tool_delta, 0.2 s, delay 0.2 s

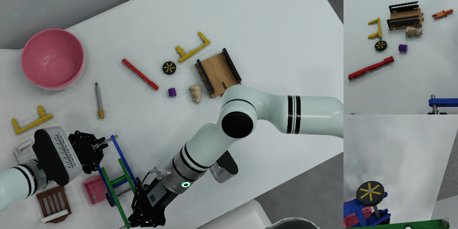R -72 839 -14, -54 67 -51, 44 -29 -85, 6. L -151 867 144, 50 75 43, 45 21 -87, 8. Camera 949, 0 97 23, 100 0 0

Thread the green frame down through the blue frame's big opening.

R501516501497500502494 L500500500500500500492
